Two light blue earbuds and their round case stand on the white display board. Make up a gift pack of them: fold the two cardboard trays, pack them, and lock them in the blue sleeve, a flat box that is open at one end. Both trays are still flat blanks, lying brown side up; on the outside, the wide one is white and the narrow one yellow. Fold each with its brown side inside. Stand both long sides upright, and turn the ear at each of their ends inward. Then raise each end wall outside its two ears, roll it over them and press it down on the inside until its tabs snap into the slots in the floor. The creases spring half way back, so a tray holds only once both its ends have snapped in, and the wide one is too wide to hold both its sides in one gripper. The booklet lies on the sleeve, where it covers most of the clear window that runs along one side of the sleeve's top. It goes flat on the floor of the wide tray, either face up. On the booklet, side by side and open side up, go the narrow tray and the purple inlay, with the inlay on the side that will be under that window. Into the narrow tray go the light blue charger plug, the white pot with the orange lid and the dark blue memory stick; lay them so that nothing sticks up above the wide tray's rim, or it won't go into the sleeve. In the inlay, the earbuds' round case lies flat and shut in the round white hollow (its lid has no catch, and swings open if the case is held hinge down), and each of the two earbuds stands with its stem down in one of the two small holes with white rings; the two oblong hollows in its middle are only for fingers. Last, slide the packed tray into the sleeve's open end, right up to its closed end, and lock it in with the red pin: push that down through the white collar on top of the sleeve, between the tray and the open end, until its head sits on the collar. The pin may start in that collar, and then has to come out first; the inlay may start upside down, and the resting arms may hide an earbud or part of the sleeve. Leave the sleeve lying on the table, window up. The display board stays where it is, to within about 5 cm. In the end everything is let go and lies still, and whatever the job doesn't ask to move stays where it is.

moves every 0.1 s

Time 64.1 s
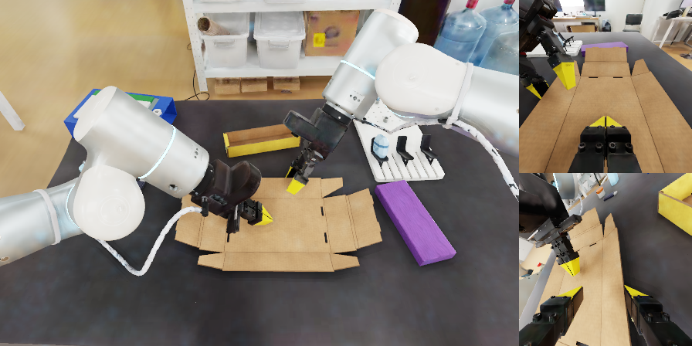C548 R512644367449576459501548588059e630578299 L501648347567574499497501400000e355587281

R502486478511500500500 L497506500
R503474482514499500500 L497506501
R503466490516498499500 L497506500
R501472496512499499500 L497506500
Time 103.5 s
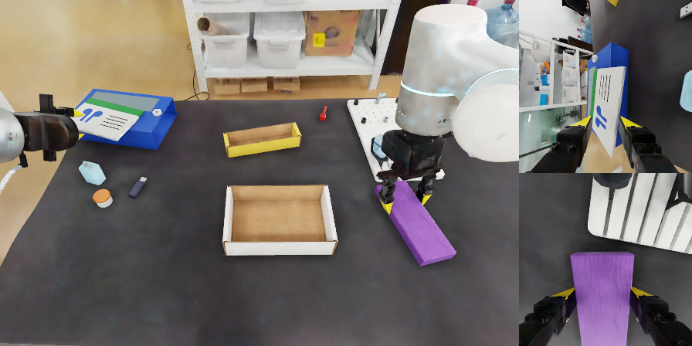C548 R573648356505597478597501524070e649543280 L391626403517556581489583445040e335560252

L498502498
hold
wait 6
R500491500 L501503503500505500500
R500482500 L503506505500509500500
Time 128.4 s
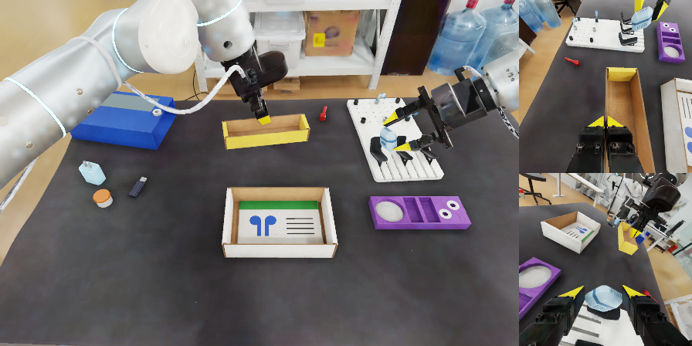C548 R566624385427567510473459587055e673578266 L501625398532595505515500401002e396571302

R500495487507493490490 L501497462500504501498
R500495488507493490490 L501498462500504501498
R499495486507492491490 L502499462500504501498
R499496486507492491490 L502499461501504502498
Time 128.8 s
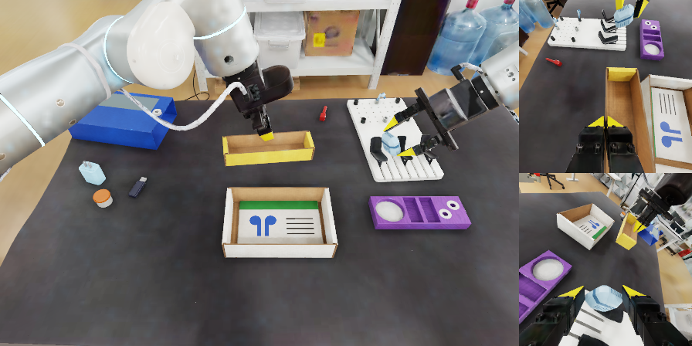C548 R566624380435575509459455580055e673573264 L502625384531595503511499401002e387570300

R499497487507493491490 L502498462501504502498
R499498486507493491490 L502498461500504501498
R499498485507493490490 L502498461500504501498
R499498486507493490490 L502499463500504501498
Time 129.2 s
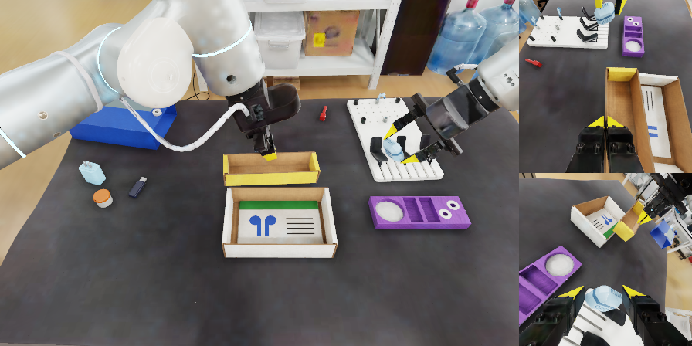C548 R566624376443581511448454572054e674569263 L503625371530595502507499400002e382568297

R498498486507492491490 L503498462501504501498
R499498486506492491490 L504497461501503501498
R500499486506493491490 L503498461500503501498
R499498486507493490490 L504502462500504501498
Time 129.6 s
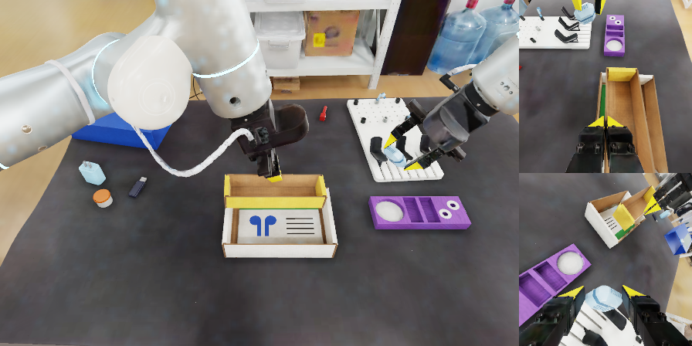C548 R565624371452587512435455562054e674565261 L505625357529596500504499400002e377566294

R498498485507492490490 L503506463501504501498
R498498485507492491490 L503508465501504501498
R499499484508492489490 L500506479
R499500481509490487490 L499502492
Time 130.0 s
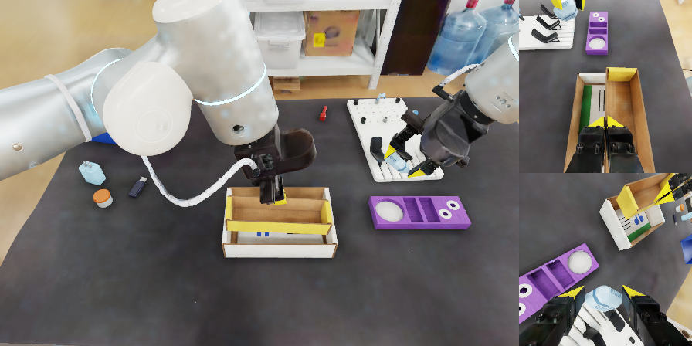C548 R565624365465592518422460548054e675560259 L506628345528596500499500400002e374565293

R497501478509489486490
R498502478509489486490
R498505479510489486490
R498507479510489486490
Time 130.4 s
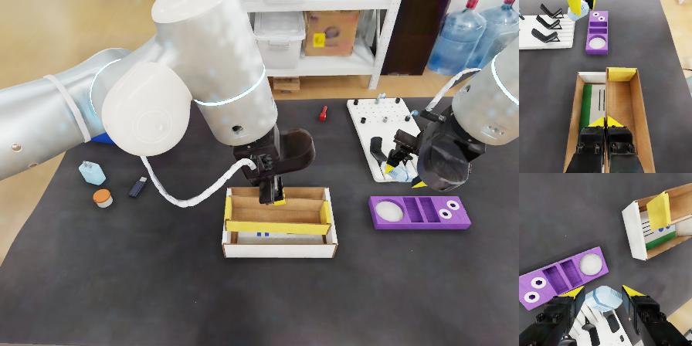C548 R564625358479594527409471530054e675555256 L506628345528596500499500400002e373565293

R498511480509489487490
R499513482508489486490
R500515485508490487490
R499514489507491489490
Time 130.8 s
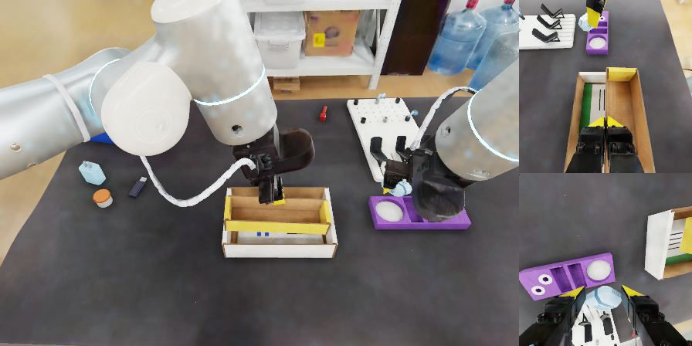C548 R564630352491593537402485514048e674552256 L506628345528596500499500400002e373565293

R500513491505493492490
R501508496502496495500
R501506498502497496500
R501504500504497496500
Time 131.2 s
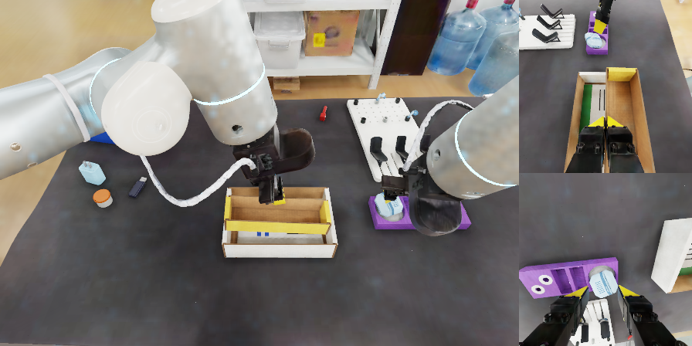C548 R564633351496591541401492507043e674552256 L506628345528596500499500400002e373565293

R500506498503497496500
R500507498502497496500
R500506499502497496500
R500506499503497496500
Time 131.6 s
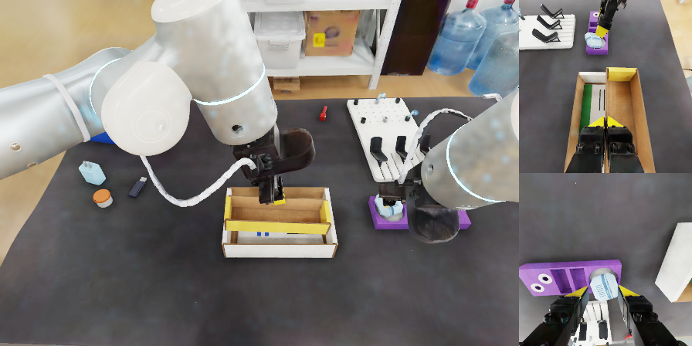C548 R564635350499590544400498503043e674553257 L506628345528596500499500400002e373565293

R500505499502497497500
R500503499
hold
hold
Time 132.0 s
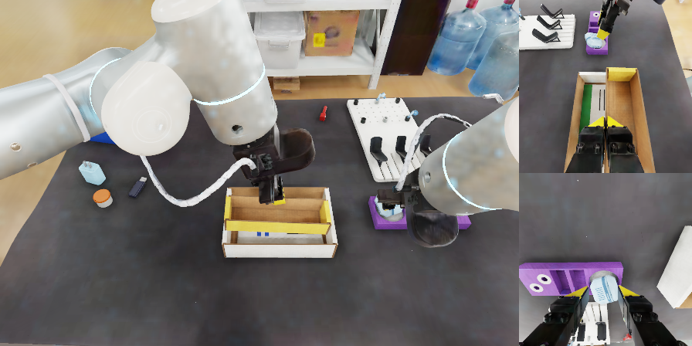C548 R564636350500589545400500501043e673553257 L506628345528596500499500400002e373565293

hold
R499495507501500500477 L501505501
R498491513501500500477 L503510501
R497493519495497499480 L502516500
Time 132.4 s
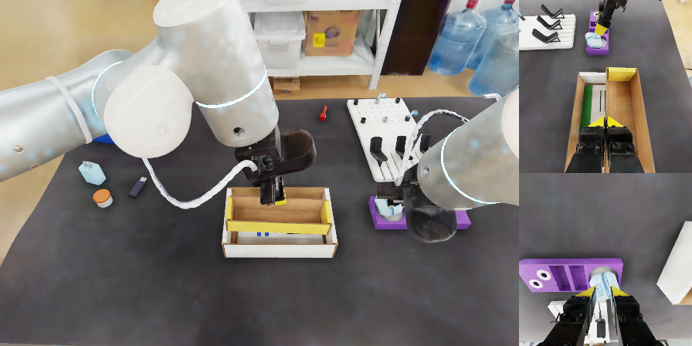C548 R564636352500590543400500499019e672553259 L507629345528596501499501400002e374566293

R495495523491493499492 L500520500
R493494528490492500491 L502518499
R493494529490493500494 L506515497
R493494529490493500489 L505516495499500497498
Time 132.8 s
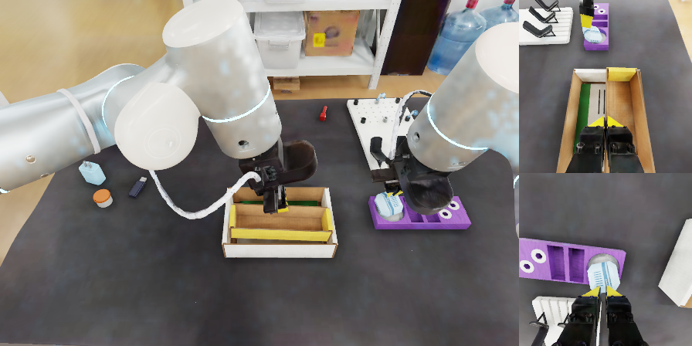C548 R563637360498596528401501486004e668555266 L508634345529596501499501400002e374569293

R493493529490492500492 L501519495499500494498
R494500521494496501500 L495523493498500496498
R496506513 L493523492498500497498
R498515502 L497514493
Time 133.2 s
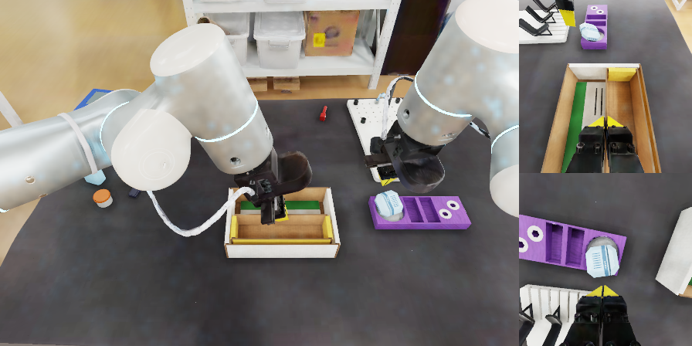C548 R561637366496598521402500481000e664557272 L508640344534594500499501400002e371574292

R501519499 L498509493
R502514495 L499504496
R502507492 L500503497
R502501491 L499503499
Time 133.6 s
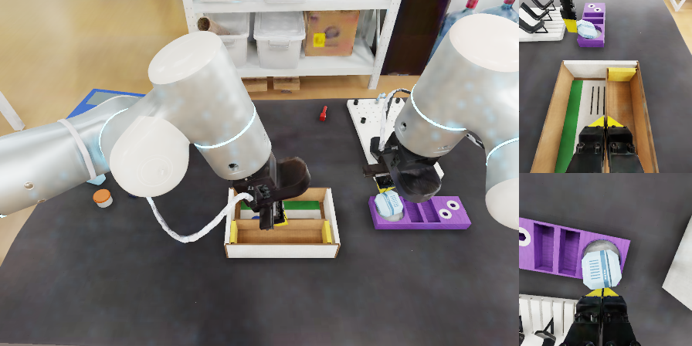C548 R561642364496598520402500481000e664559272 L508641342535594500499500400002e370575292

R503499491 L499502499
R503498492 L499502499
R503497492 L499502500
R502491498 L499502500
